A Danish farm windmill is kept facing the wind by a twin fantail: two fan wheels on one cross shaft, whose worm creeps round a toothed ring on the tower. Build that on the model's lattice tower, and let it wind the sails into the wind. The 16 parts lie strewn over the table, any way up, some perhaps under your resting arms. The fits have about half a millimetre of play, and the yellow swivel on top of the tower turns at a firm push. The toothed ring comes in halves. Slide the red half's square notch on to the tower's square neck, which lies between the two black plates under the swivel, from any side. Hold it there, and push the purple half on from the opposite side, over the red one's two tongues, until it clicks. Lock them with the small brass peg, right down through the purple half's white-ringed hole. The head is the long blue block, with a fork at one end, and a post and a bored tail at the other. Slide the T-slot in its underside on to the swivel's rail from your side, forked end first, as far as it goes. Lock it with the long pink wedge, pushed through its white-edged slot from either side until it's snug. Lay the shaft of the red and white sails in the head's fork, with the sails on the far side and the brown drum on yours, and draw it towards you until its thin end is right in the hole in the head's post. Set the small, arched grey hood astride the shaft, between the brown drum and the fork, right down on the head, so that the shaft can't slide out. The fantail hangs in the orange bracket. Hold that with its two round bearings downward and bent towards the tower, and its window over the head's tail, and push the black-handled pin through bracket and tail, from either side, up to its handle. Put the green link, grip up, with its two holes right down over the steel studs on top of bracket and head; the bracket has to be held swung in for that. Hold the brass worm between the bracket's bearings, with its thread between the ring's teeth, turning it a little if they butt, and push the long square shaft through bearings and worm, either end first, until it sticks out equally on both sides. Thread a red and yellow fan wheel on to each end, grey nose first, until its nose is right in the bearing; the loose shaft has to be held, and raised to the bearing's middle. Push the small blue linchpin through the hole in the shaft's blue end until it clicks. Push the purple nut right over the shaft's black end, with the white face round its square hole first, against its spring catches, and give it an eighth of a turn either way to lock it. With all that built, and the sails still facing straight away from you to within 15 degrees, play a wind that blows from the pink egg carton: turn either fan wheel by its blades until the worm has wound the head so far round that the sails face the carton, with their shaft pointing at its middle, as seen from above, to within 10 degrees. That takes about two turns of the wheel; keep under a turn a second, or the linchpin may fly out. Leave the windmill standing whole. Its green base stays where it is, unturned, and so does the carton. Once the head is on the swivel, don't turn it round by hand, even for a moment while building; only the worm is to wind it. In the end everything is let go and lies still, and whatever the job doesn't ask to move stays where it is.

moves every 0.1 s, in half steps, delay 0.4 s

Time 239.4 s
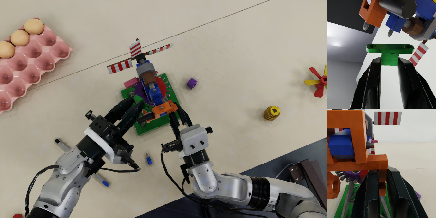C574 R502674305461496592592500539008e564678255 L487653301566506574430540559017e445639227

L517476506528534515490
L514484508527534514490
L512490509525534514490
L503500508517522511490
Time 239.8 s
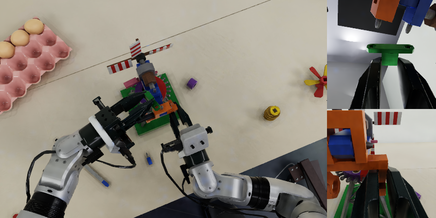C574 R502674305461496592592500539008e564678255 L492649301581501559443523578017e447640233

L498504506510510506490
L497506503506502502490
L501506503
L503508503504502500490
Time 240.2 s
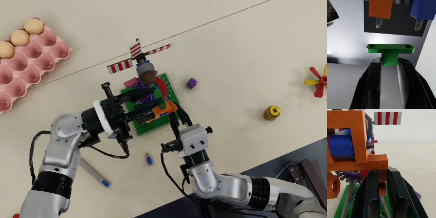C574 R502674305461496592592500539008e564678255 L496648302592501540460507591017e451641240

L503506503
L501502503
L499496502
L501492503
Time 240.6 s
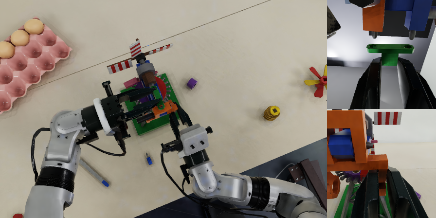C574 R502674305461496592592500539008e564678255 L495651302593503537463504593017e453643242

L503492503
L503492503
L504492501
L502492501
